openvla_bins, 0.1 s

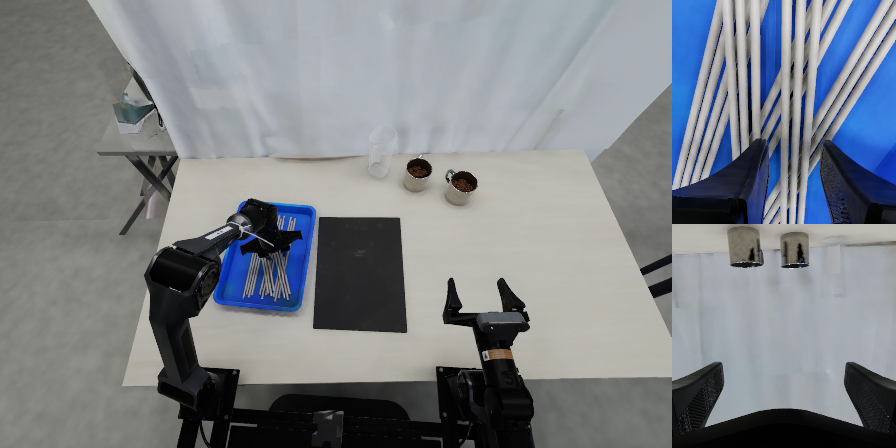R 296 128 714, -1 -81 58, -100 -1 -2, 100. L -170 83 967, 1 50 87, 96 -25 13, 34. Camera 928, -2 -48 -88

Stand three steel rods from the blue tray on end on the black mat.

128 128 128 128 128 128 255 128 128 128 128 128 128 85
